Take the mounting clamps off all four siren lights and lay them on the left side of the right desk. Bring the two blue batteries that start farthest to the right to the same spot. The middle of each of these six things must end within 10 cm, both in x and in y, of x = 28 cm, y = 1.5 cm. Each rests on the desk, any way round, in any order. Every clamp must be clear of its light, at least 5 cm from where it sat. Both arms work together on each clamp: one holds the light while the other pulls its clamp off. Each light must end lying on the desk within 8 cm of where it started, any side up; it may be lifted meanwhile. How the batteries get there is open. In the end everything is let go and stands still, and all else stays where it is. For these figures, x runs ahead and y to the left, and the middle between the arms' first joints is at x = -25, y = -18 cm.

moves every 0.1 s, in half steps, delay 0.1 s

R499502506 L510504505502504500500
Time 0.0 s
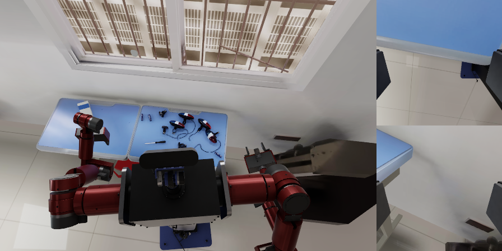C562 R587791373496538592594470516077e594758241 L365788378498600499600502505078e367767333

R497502514 L521506512506510501500
R493506543500500500476 L563518533518530504468
R489512567500500500476e560552573 L601528552531546507468
R478508578502498500492e560556589 L627534554537558509485
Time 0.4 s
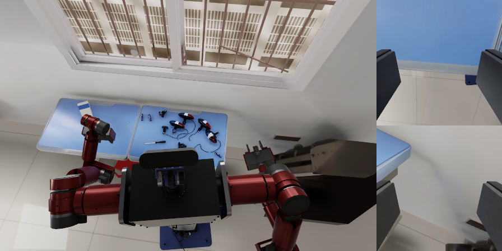C562 R587793379497539592594470516059e596762246 L375791384496599511599505490055e368769331

R475508582 L641534555543568509500
R468506573 L638530545543570510500
R463504563498498500500 L634526537543568512500
R456502550482492503500e567520611 L629518530543570510500e495520466
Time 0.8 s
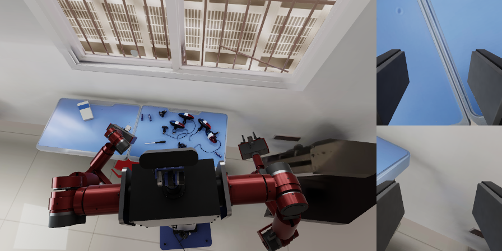C562 R581796394497540592594470516054e605773266 L406797397504589545582523447047e368774325

R453498540472486504500e591506635 L622514520543570512500e495520464
R448492530464482503500 L619508510543566510500
R446492521456482506500 L613502505543568510500
R435478513461482509500e525482658 L606494495543568512500e482508475
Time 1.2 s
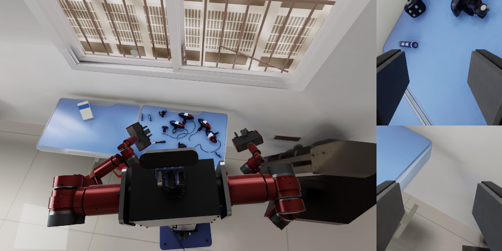C562 R570799400486564576593482532054e616775293 L434798402528570566543552426047e365777319

R432480502457482510500e513472653 L601488488545566512500e490508479
R433478491456482506500 L596484476543566509500
R424476480456482508500 L588478471543568510500
R419476471461484509500 L581470465545568512500e471474533
